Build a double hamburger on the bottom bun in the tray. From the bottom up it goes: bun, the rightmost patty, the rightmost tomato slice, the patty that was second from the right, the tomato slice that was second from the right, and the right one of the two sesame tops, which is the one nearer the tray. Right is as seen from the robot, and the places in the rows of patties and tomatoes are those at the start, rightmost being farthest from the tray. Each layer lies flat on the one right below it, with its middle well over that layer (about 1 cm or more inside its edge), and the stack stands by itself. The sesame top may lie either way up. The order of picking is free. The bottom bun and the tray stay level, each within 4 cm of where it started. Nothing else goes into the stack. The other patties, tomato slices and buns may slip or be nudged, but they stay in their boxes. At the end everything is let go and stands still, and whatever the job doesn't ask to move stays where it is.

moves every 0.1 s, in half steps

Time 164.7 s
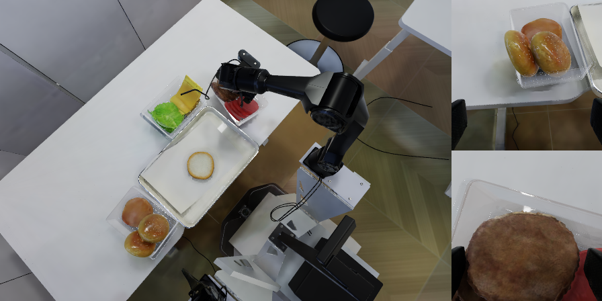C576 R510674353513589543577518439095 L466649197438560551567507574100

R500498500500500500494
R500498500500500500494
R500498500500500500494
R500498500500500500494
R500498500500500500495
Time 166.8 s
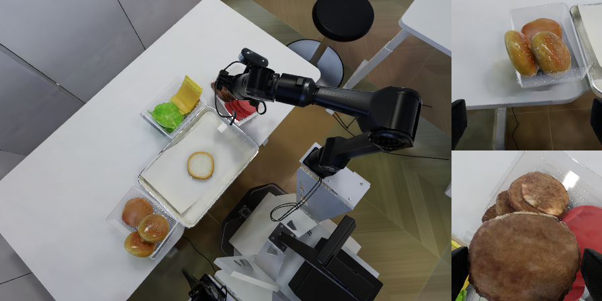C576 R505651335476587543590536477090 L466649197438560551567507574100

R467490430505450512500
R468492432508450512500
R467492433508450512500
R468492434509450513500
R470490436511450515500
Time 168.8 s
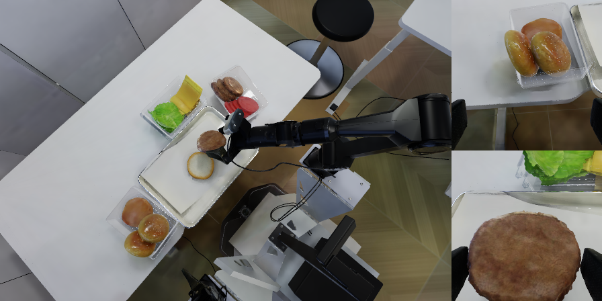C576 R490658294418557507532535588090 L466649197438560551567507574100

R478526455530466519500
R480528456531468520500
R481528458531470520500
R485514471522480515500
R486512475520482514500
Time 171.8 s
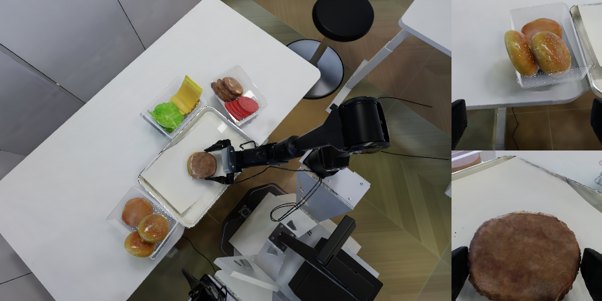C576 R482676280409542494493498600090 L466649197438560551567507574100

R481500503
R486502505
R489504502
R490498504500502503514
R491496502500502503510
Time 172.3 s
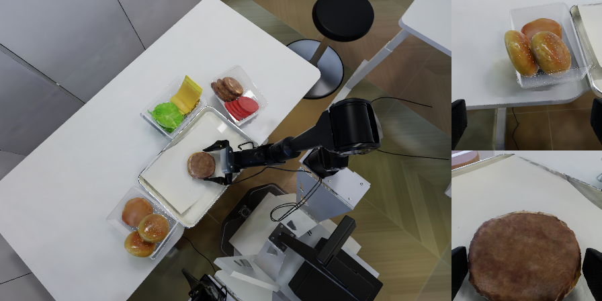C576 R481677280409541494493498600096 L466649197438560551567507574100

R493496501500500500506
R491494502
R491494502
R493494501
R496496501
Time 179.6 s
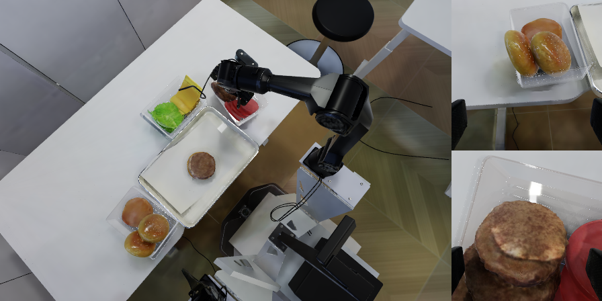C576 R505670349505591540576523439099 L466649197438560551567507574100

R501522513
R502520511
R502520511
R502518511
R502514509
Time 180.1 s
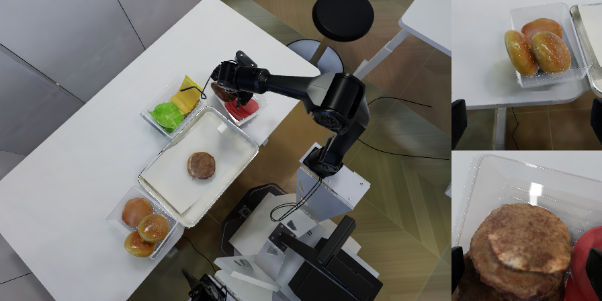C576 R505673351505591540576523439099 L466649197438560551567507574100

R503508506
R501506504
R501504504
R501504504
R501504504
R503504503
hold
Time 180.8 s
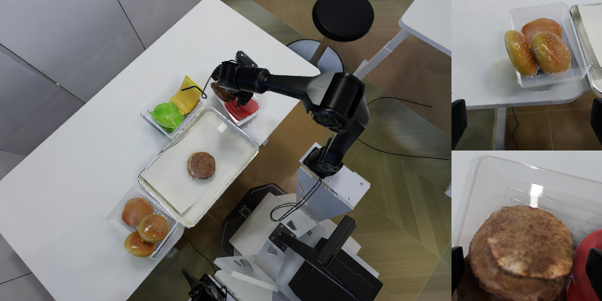C576 R505674352504591540576523439099 L466649197438560551567507574100

hold
hold
hold
R500500500500500500495
R500500500500500500495
R500498500500500500494
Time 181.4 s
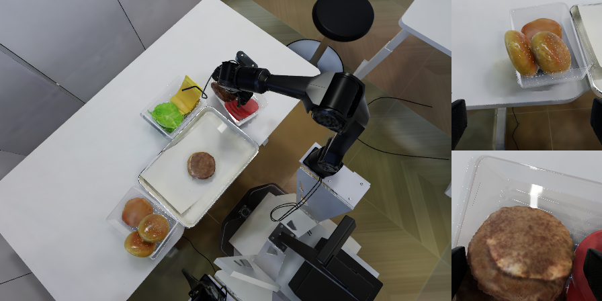C576 R505674352504591540576524439094 L466649197438560551567507574100

R500500500500500500494
R500500500500500500494
R500500500500500500494
R500500500500500500494
R500500500500500500494
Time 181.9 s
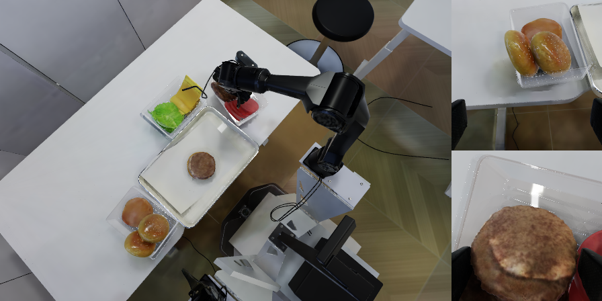C576 R505674352504591541576524439085 L466649197438560551567507574100

R500500500500500500494
R500500500500500500495
R500500500500500500495
R500500500500500500507
hold
hold
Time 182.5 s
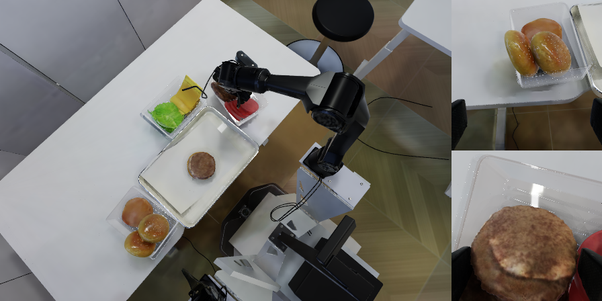C576 R505674352504591541576524439085 L466649197438560551567507574100

hold
R498454483501498504500
R496410466502496509500
R495378459509484516500
R490362456512474522500
R490398450511462515500
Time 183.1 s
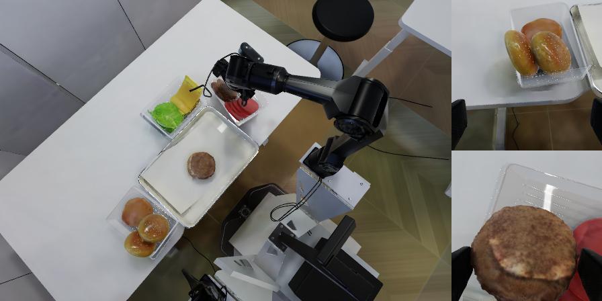C576 R504657347493589545578533447085 L466649197438560551567507574100

R492438440507456505500
R495470429504452496500
R496482423503452495500
R493484423504450496500
R491484424506450497500
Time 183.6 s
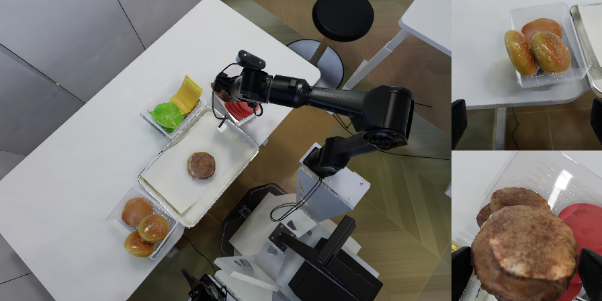C576 R505652334482588544592531475085 L466649197438560551567507574100

R491486427506450497500
R492486432507450499500
R491488436507450499500
R491488439508450500500
R492492443508450500500
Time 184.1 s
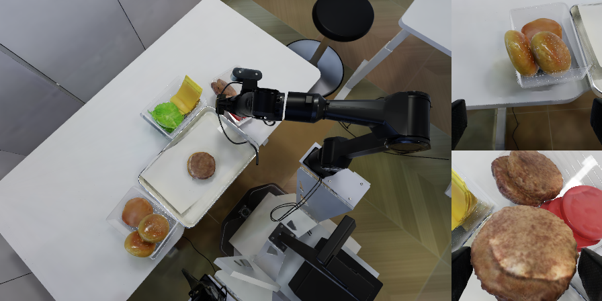C576 R504651321471587540596528509085 L466649197438560551567507574100

R493496444510450499500
R493500447509450498500
R492504449510450496500
R491508451510450496500
R491510451511450498500
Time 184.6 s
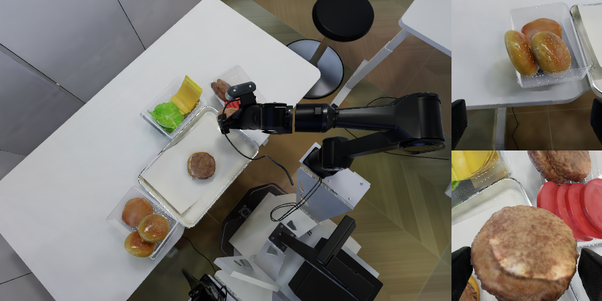C576 R504654312463586535588521542085 L466649197438560551567507574100

R493514453511452498500
R493514453511452498500
R491518454511452498500
R491518457511450498500
R491520457511450498500
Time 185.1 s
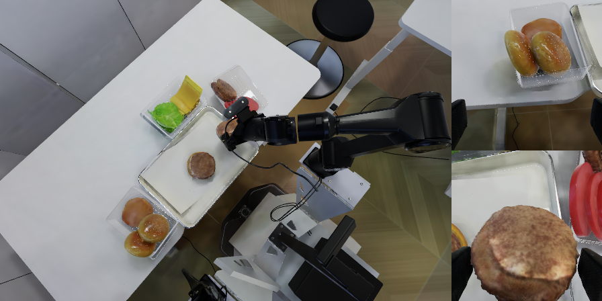C576 R504660304458586529571511570085 L466649197438560551567507574100

R491522457511452498500
R491520460511454498500
R492518464510460499500
R492514470508466500500
R493508477503478503500
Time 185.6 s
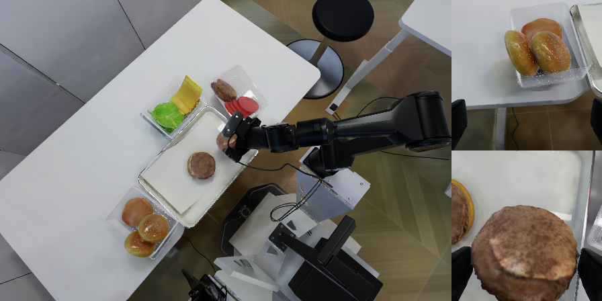C576 R504665299454586523550503587085 L466649197438560551567507574100

R493506480503482503500
R493506480503482503500
R493508480504482502500
R493508480504480502500
R493508480504480502500
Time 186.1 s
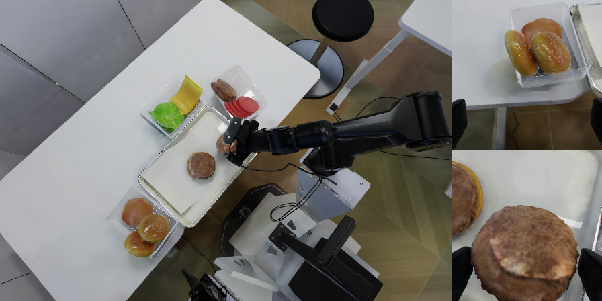C576 R504667296452585520540501592085 L466649197438560551567507574100

R494508484503482500500
R494504487501488501500
R493502490500494500500
R495500491
R495498491
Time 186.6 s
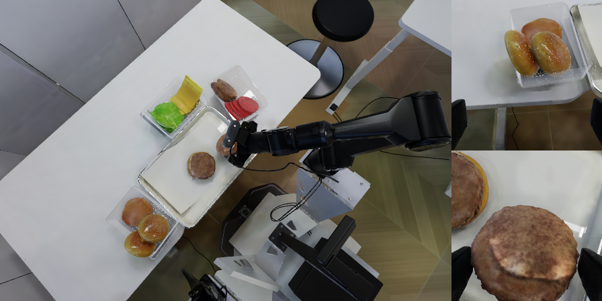C576 R504669295452585519535499594085 L466649197438560551567507574100

R493498493
R493498493
R495496494
R495496494
R495496497
R496494498
R496494498
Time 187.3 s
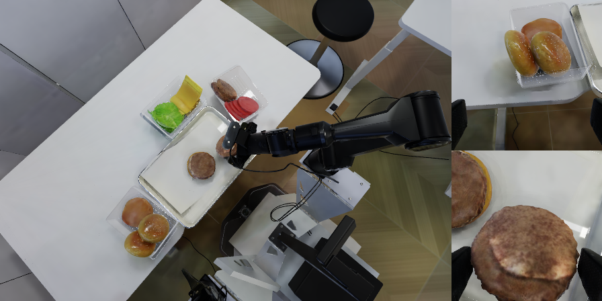C576 R503669295452586518534499594085 L466649197438560551567507574100

R497496500
hold
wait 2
R500518500
R500536500
R503538500
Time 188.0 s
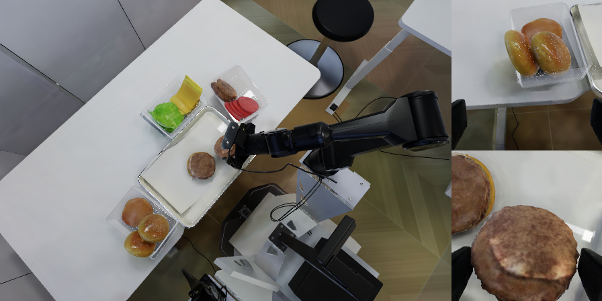C576 R502670294450585518534500594085 L466649197438560551567507574100

R513540499
R517536498
R517530498
R516530499
R516528499
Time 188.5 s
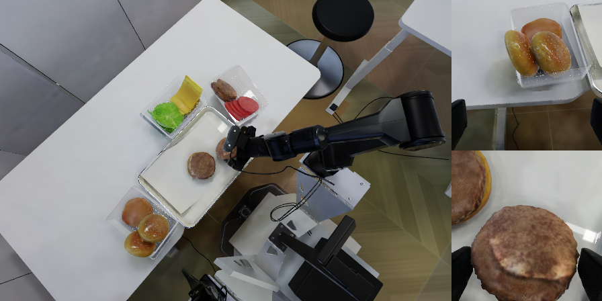C576 R503675294450585518534501594085 L466649197438560551567507574100

R516530499
R514526501
R514524501
R515528502
R517532501
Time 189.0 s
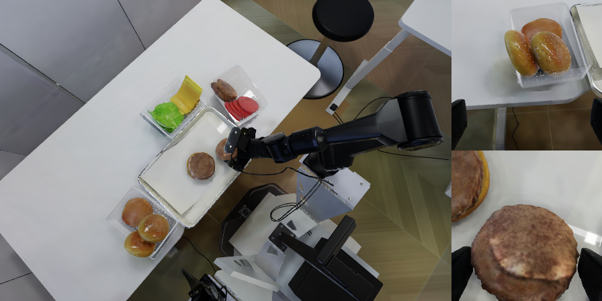C576 R503677293448584518534501594085 L466649197438560551567507574100

R518528502502500493514
R517524504502500493514
R514518504500500494508
R513514502
R514514504
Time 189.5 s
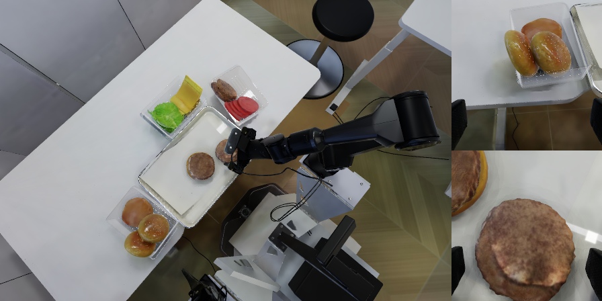C576 R504679293449584517534501594098 L466649197438560551567507574100

R514514504
R511510503
R507506502
R504504502
hold
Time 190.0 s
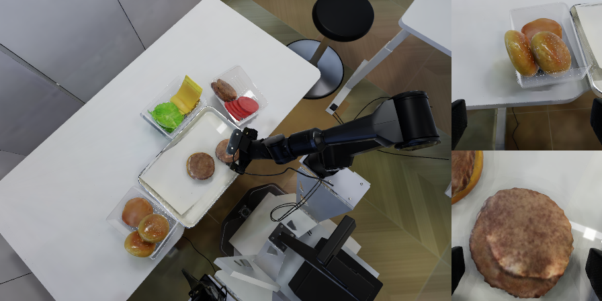C576 R505680293450585517533500594098 L466649197438560551567507574100

hold
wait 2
R514462495
R529422490
R528412502494514503500
R519420512486528505500
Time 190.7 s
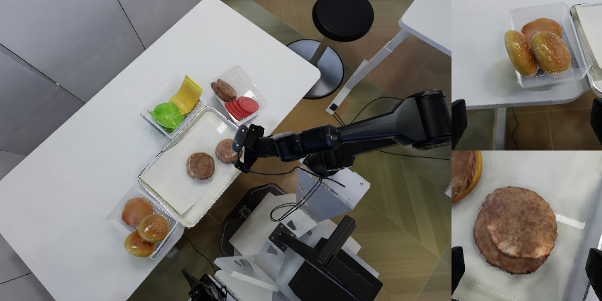C576 R510672294452586519538501593098 L466649197438560551567507574100

R510432526480536507500
R507438534480540510500
R508442542480542510490
R506446546481542509490
R506450546480544507495
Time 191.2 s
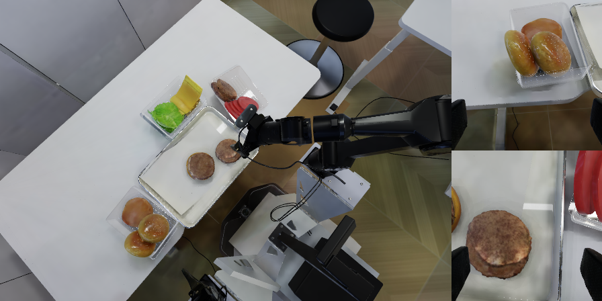C576 R511663302455587522562513577089 L466649197438560551567507574100

R506452546480544507500
R506458546478544506500
R506464546478544506500
R506472543477542504500
R506482540476542503500
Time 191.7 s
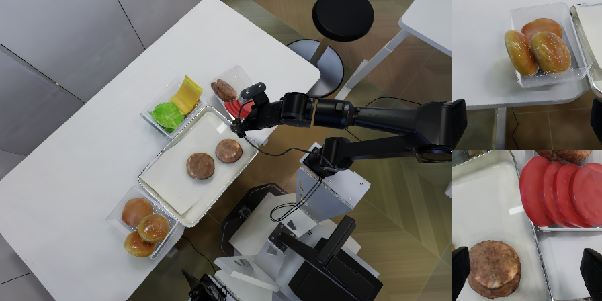C576 R513657313460589523582524551089 L466649197438560551567507574100

R505490539475540499500
R505492539475540499500
R506496540475540499500
R506496540476542500500
R505498541476542500500
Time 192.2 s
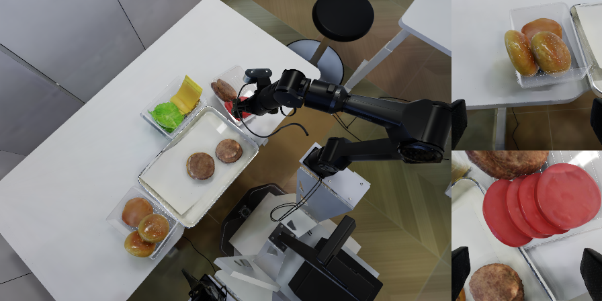C576 R515657322468593519594528520089 L466649197438560551567507574100

R505498541476542500500
R505500541477542502500
R505500541477540502500
R503500540476540503500
R504500537476540503500
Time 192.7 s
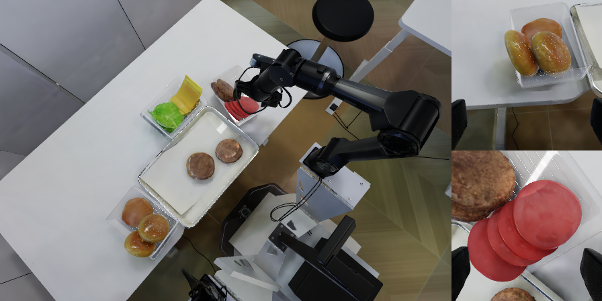C576 R517659332474596514595528488089 L466649197438560551567507574100

R502502533474542504500
R501502531474542504500
R501504528474540504500
R500504524473540503500
R498504518473540503500
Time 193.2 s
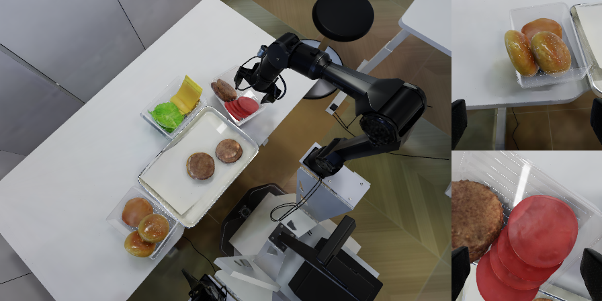C576 R519662339476597505587523456089 L466649197438560551567507574100

R498504513473540503500
R497504505471540504500
R494506500470538503500
R493508495469538501500
R492510494470538500500
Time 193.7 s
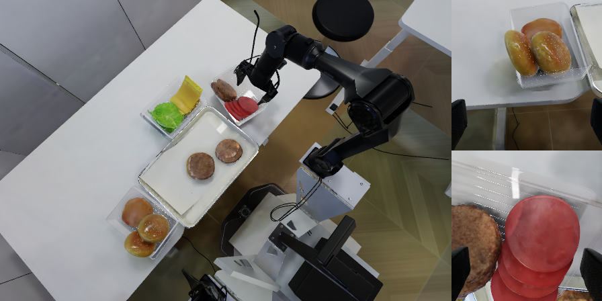C576 R519666341476597493571512430089 L466649197438560551567507574100

R492512491472536498500
R492510491475532499500
R492506491477524499500
R489504491480522499500
R489504491480522499500
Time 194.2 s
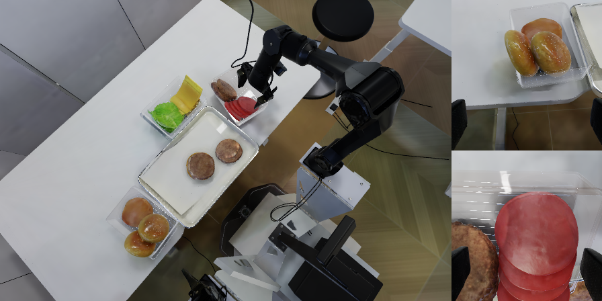C576 R518670339477596483555499417089 L466649197438560551567507574100

R491506490482522498500
R492502491485518498500
R493496493489510499500
R493492495493504501500
R493490495
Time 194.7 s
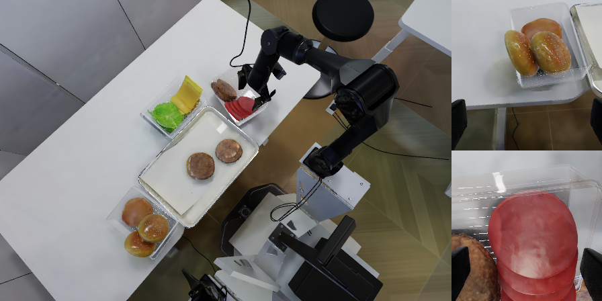C576 R518671339478595479548492412089 L466649197438560551567507574100

R493490495
R493490495
R495492497
R496494498
hold
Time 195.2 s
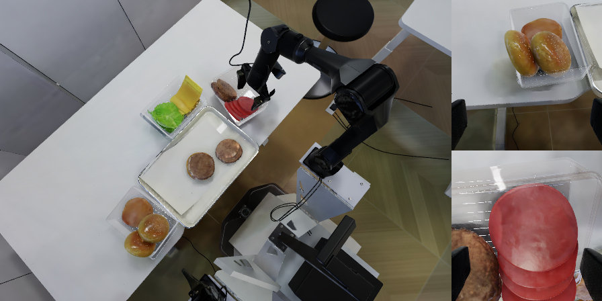C576 R517670338476595478547491412089 L466649197438560551567507574100

hold
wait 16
R500510494490510501500
R500520492480520502500
R500528492473526503500
R503530489473526503500
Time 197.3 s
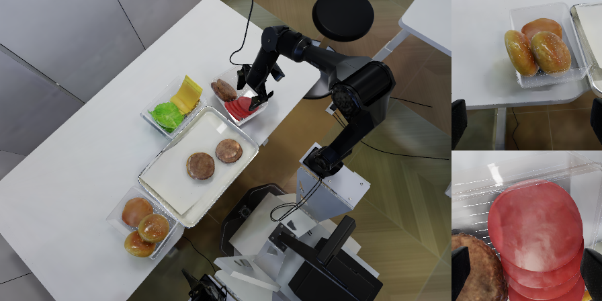C576 R516672338472592472539484409089 L466649197438560551567507574100

R505526488477522502500
R505522488483512499500
R505522490490506498500
R506518492493502498500
R507518493495500497500
